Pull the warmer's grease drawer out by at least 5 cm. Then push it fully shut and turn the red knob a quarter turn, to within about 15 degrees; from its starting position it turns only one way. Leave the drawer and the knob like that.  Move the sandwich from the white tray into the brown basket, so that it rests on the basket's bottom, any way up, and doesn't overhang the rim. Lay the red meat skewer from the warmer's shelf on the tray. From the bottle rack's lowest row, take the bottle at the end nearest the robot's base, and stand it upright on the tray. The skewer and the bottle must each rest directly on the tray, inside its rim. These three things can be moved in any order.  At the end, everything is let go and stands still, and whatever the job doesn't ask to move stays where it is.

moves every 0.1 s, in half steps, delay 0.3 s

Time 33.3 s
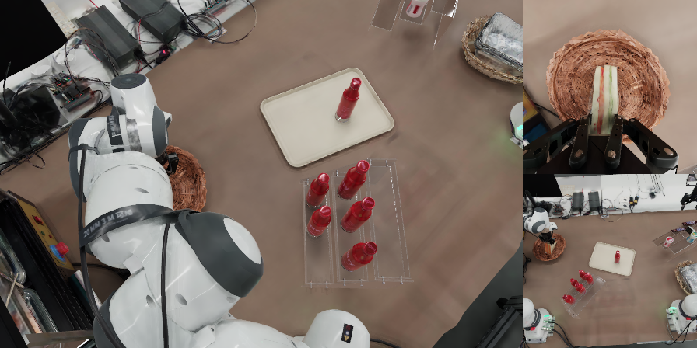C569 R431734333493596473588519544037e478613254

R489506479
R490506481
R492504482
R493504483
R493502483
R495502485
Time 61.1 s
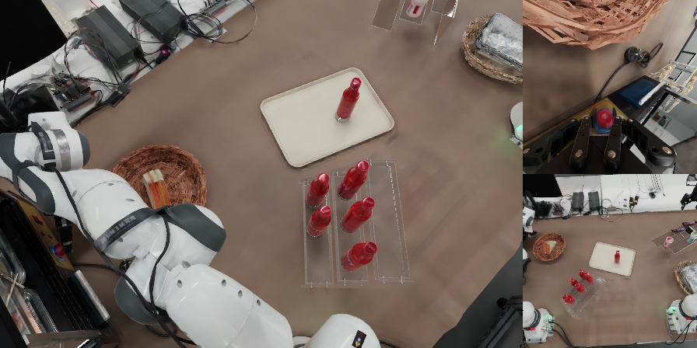C569 R374737289498567425553438443033e464658270

R499500501501500496521
R505504507503502494515
R527490524501502493507
R544474537502504491500
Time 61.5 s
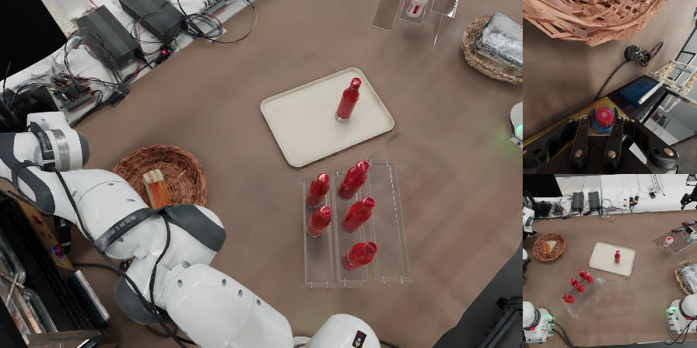C569 R373736288497566425554438443042e464658270

R549452536507510498500
R552446526507512501500
R560424511513518509500
R562412491517526518500
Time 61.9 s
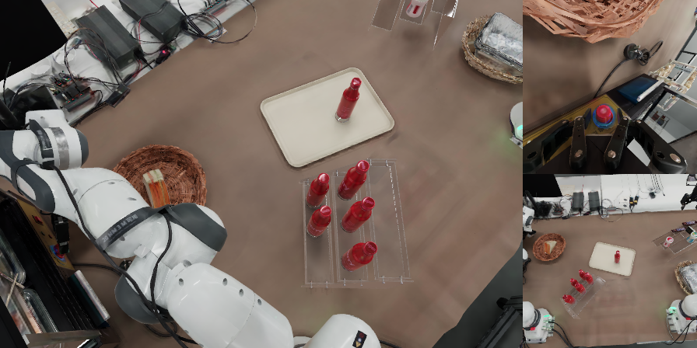C569 R373734290496566425554438443053e465656270

R565402472521532524500
R581402452518538525500
R614432430511542521500
R625496430500534508500
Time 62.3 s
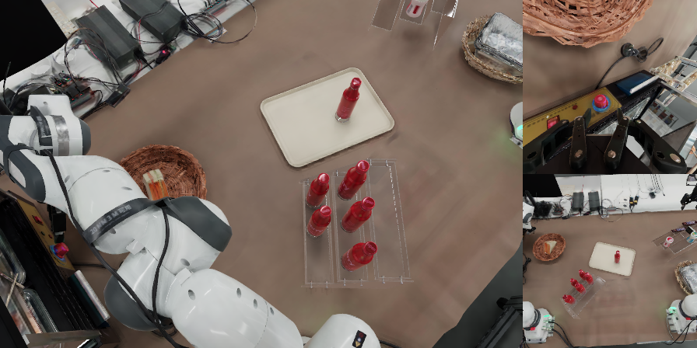C569 R372720295483570431556449435053e469638266

R625544435494526497500
R619538440497528503500
R586490459509532516500
R566436465518538527500
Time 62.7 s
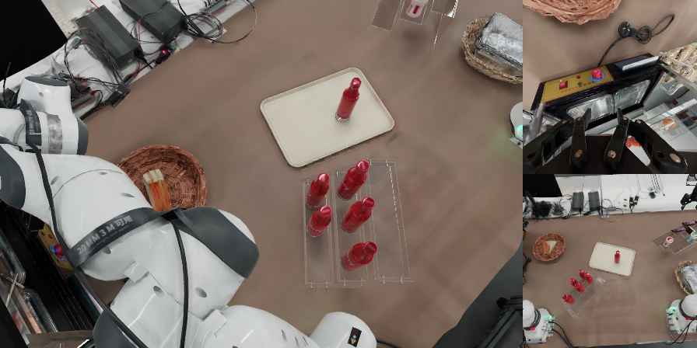C569 R374700291464572441553464423053e480612254

R565398464522540533500
R569386460522540533500
R574388459520540534500
R576398461520540534500
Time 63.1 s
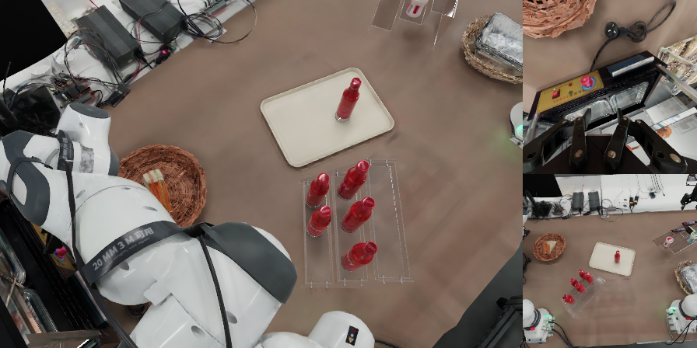C569 R381700285451570449544470416053e491600246

R573404461522540533500
R560414463520538532500
R546420464520536529500
R528450474514526518500
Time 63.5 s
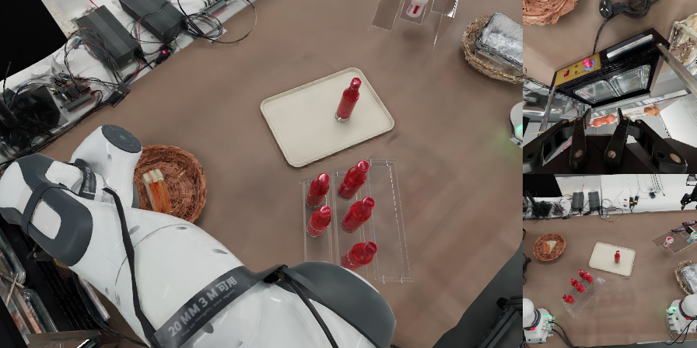C569 R385681280430563467531486406053e513589233

R516480488509516508500
R507502501506510503500
R499514513503508500500
R495518517503508500500
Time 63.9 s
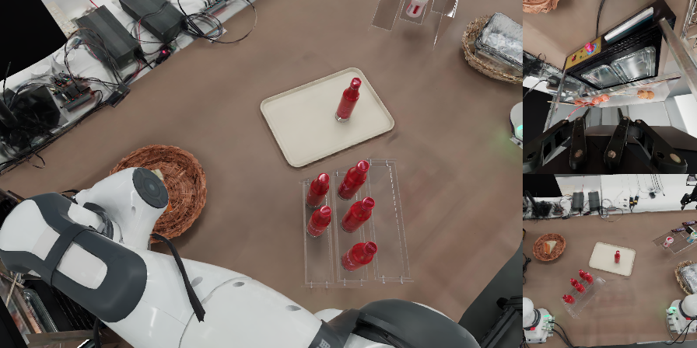C569 R388668274417554484518498402053e529586225

R492518517501506499500
R487518518504506498500
R488516519504506498500
R491514522504506498500
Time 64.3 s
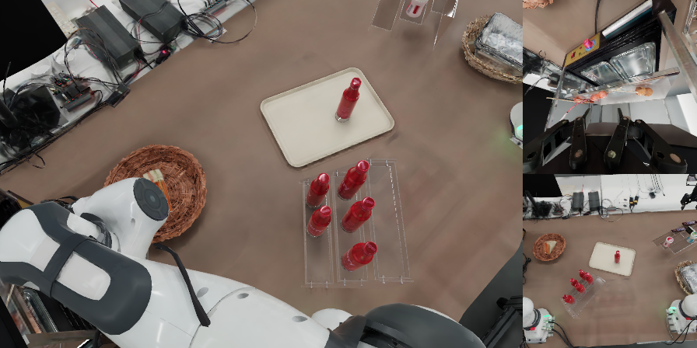C569 R387667271416552485517499401053e530586224

R494514524503506497500
R497514527503506497500
R499514526503508497500
R499514526503508497500
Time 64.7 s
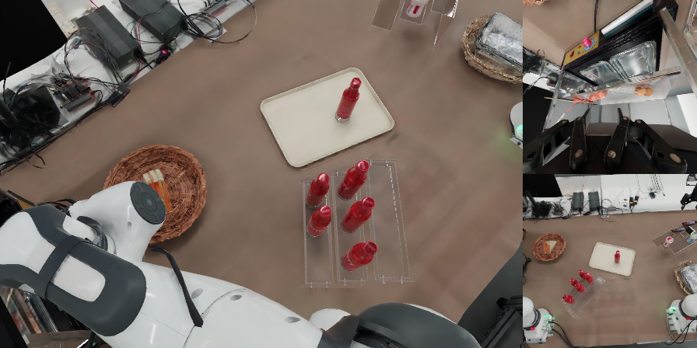C569 R386667271416552485517499401053e530586224

R498512520
R498508514
R498504509
R499500504
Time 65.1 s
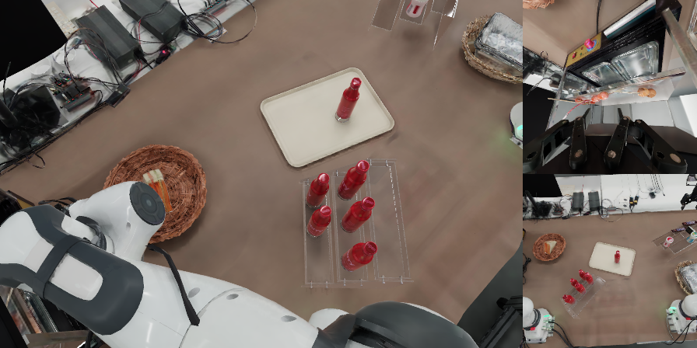C569 R386668273416553488515500401053e529586225

hold
hold
hold
hold
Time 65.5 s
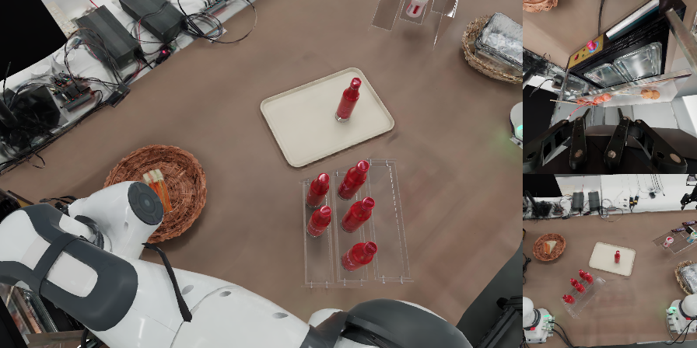C569 R385669274416553489513500401053e527586225

R480512495
R456526492
R434542492
R419554494
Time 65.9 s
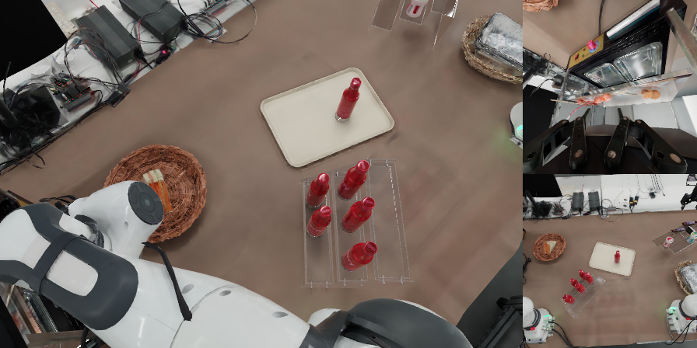C569 R385669274416553489513500401053e527586225

R433546499
R436542502
R442534502
R448528501
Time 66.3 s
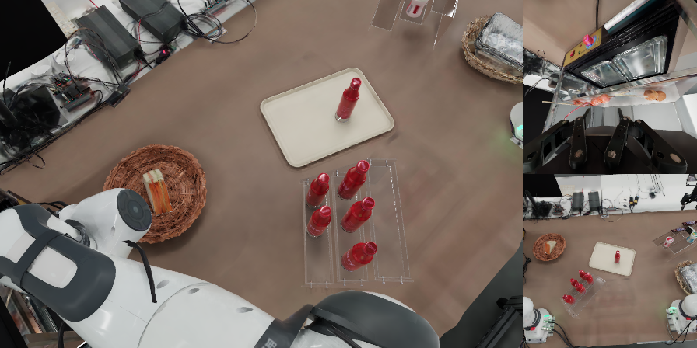C569 R378673272416552488514500401053e520587227

R456522498
R463520499
R469516499
R472514499
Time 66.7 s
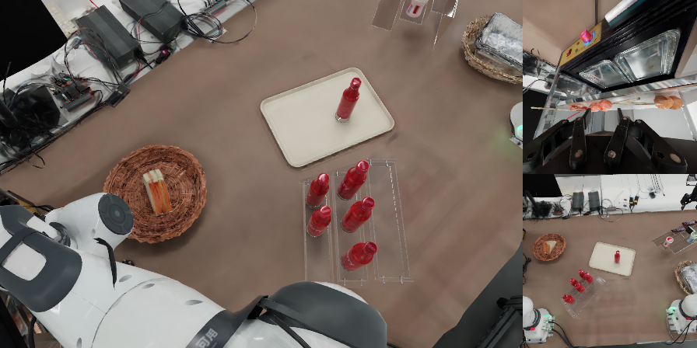C569 R371678272416553488514500401053e511589229

R474512499
R476512497
R477512498
R477512498
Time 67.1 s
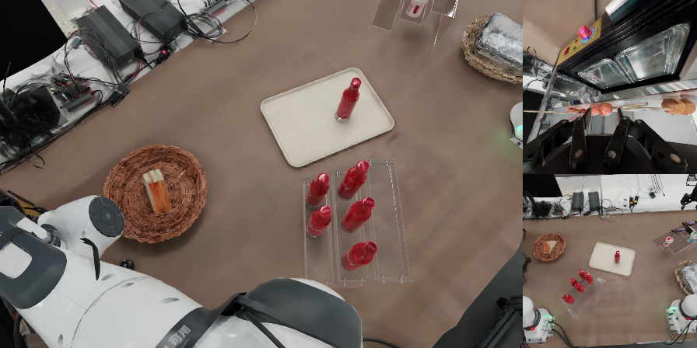C569 R366681272416553488514500401053e506590230

R483510498
R487506499
R493504499
R496500499
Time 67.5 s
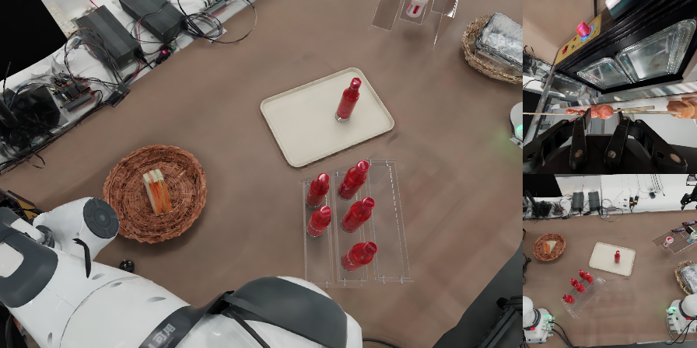C569 R364682271416553488514500401053e504591230

hold
hold
hold
hold
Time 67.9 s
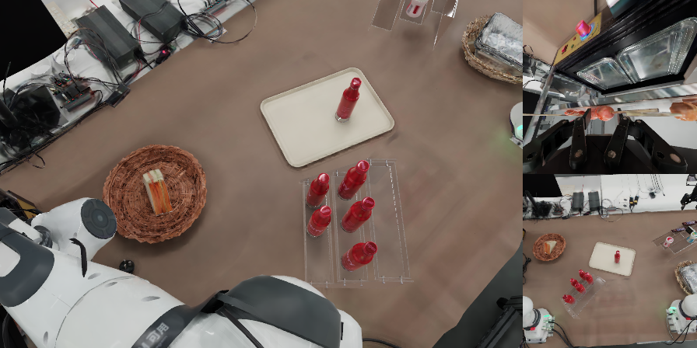C569 R363683272416553489514500401053e503591230

hold
R500502506
R500502503
hold
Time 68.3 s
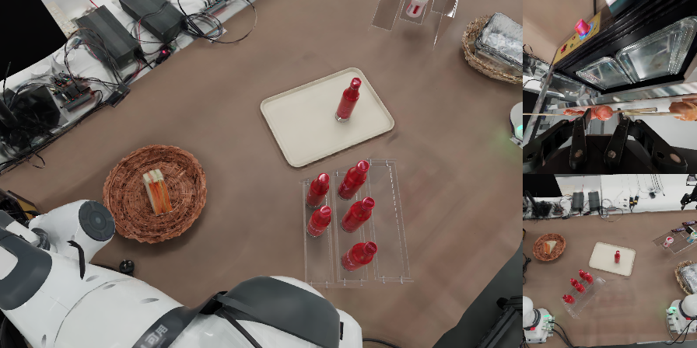C569 R363683271416553489514501401053e502591230

hold
hold
hold
hold
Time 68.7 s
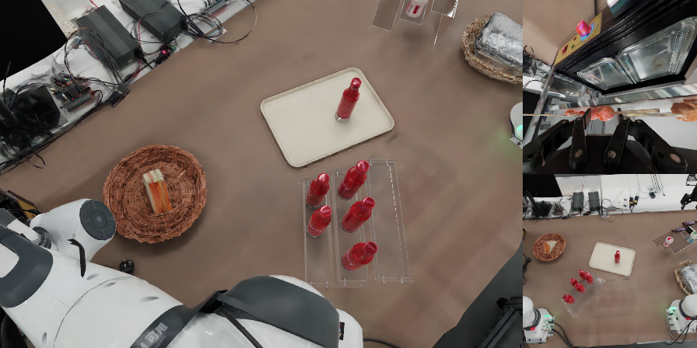C569 R363683271416553489513500401053e502591230

hold
R503498500499498501460
R506498500499498501460
R506498500499498501460
R506498500499498501460
R504498498499498501465
R505498497499498501466
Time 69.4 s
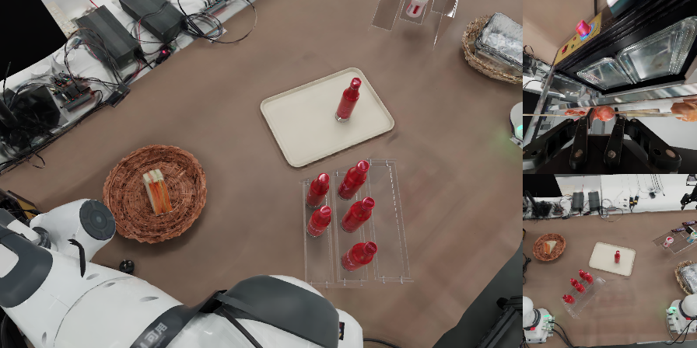C569 R363683272416553489513500401038e502591230

R504498496499498501466
R504500496
R504500496
R505500497
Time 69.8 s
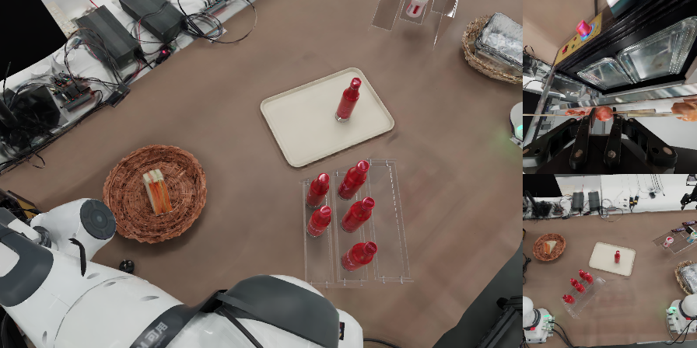C569 R363683272416553489513500401034e502591230

R504500498
R504500498
R504498498
R493496510506500508490
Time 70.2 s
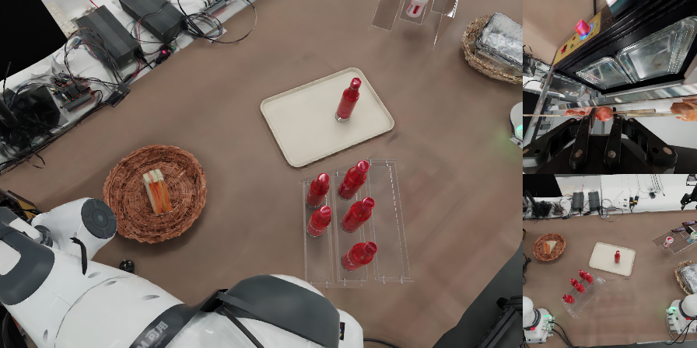C569 R363683271416553488514500401034e502591230

R483492522511500515490
R470494540509500514490
R456498555506500508490
R454492563498500496490
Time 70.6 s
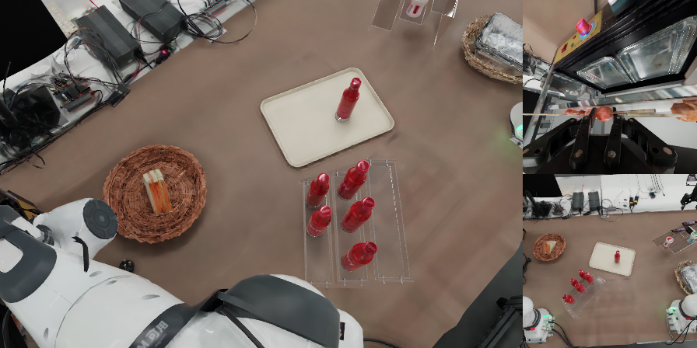C569 R363682272415551489514501401034e502591231

R454486569492500485490
R485486570492500482490
R514486571494502486490
R523492555495502493490
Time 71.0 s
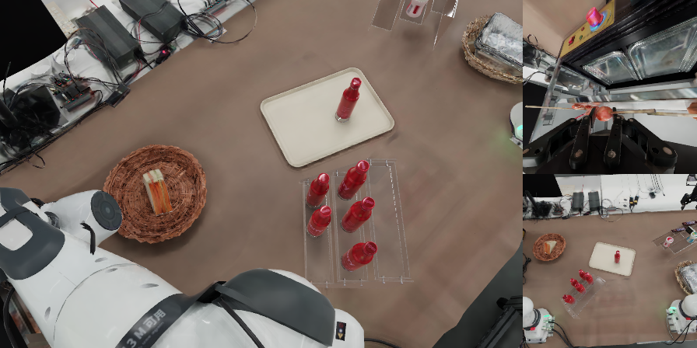C569 R360680278413548489514504401034e501592232

R540492555497502495490
R551490551497500495490
R549488538497500495490
R560490538496502496490
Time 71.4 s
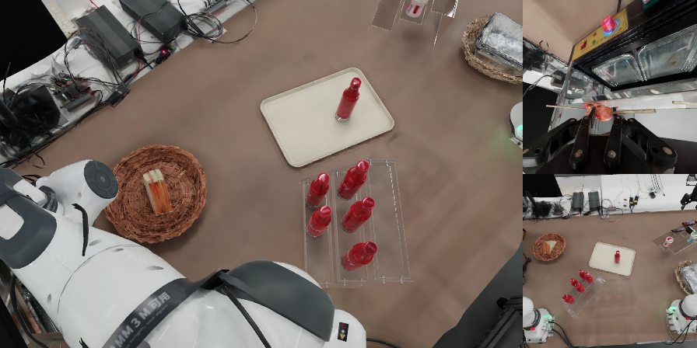C569 R362678290415551489514502401034e500593235

R567494539495502493490
R560498529495502493490
R565504532497504495490
R571510534497506495490
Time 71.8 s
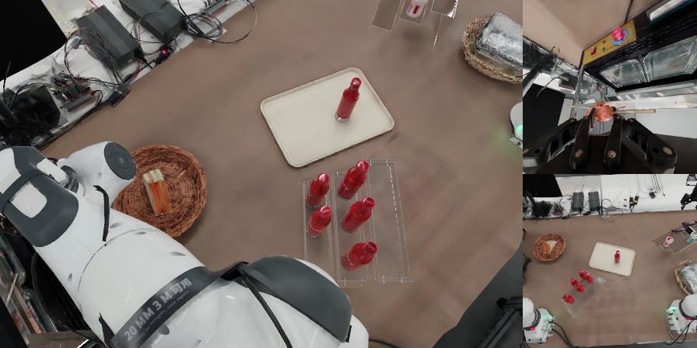C569 R369677297415551490513502401034e503592236

R561512525497504495490
R565518529498506493490
R571522532500506494490
R561520525500504494490
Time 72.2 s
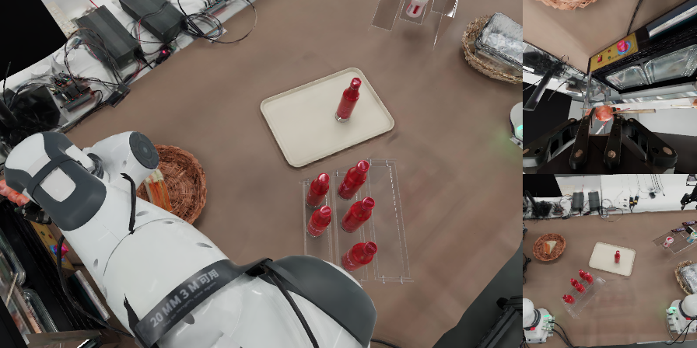C569 R379678304415552492509500400034e507591236

R567520530500506494490
R570520533501508496490
R559516527501506496490
R564518531501506496490
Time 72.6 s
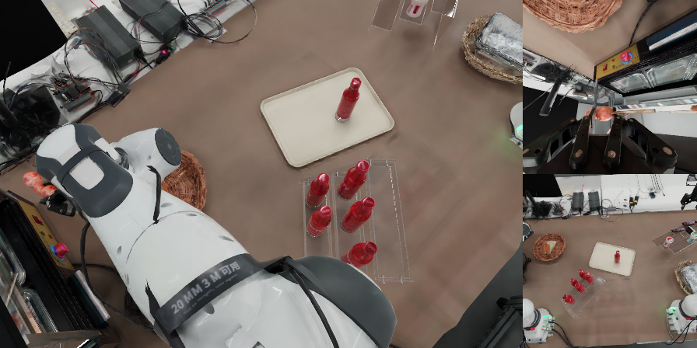C569 R387681309415553495505499400034e510590236

R568520535500508497490
R557516530500506497490
R563518532500508497490
R567518536500508497490
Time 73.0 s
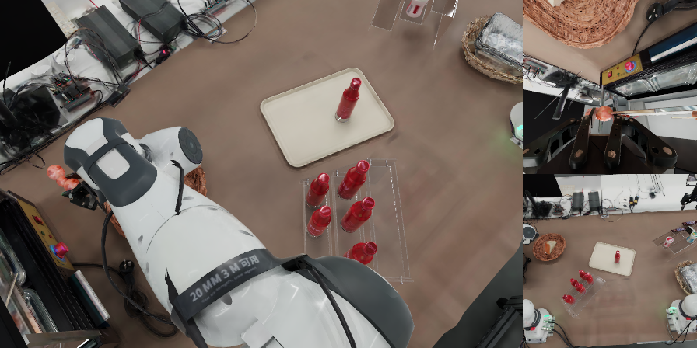C569 R397685315416554499500499400034e513589237

R557514530500508497490
R561516534500508497490
R564518536500508497490
R554516530501506499490
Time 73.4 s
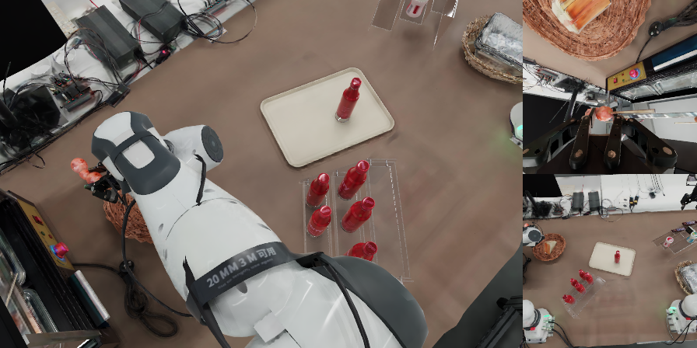C569 R406689320417555503495499400034e515589237

R560518535501508499490
R564520539500510497490
R554516533500508497490
R559516537499508499490
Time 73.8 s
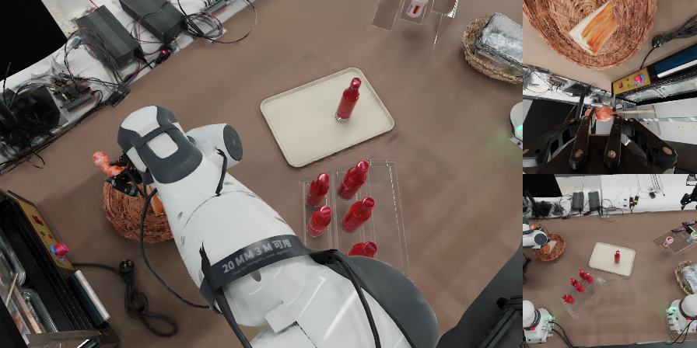C569 R416692326418556507490499400034e517589238

R563520541500510497490
R554518535500508497490
R560522541500508497490
R563526543500510497490
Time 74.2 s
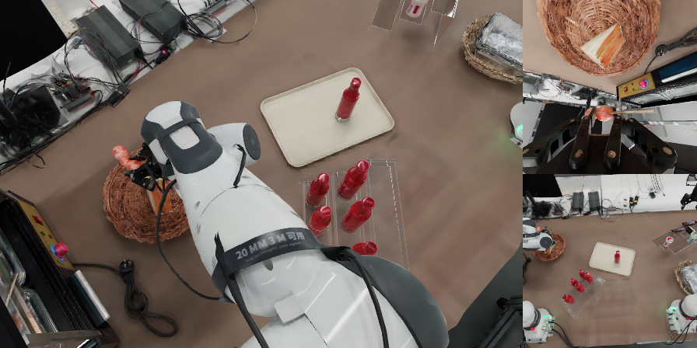C569 R425695331418557511486498401034e518589239

R553526540500508497490
R558530544500508497490
R562532548500510497490
R552530544498508496490
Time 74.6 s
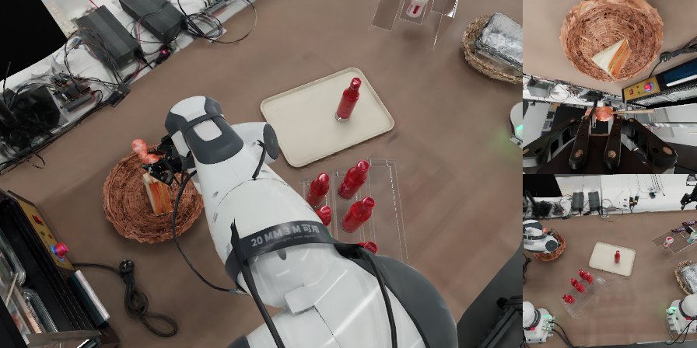C569 R435698337419557516480498402034e519589240

R558532547498510496490
R561534549500510494490
R551530545500508494490
R557530551501508496490
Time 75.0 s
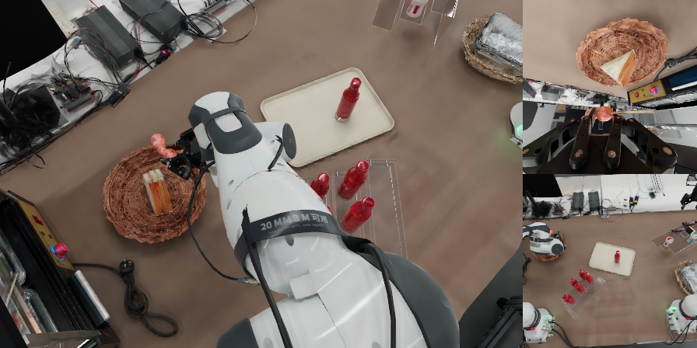C569 R443701342420557519476498403034e519590242

R561532555500510497490
R552528552500508497490
R557532556500510494490
R560534562500510494490
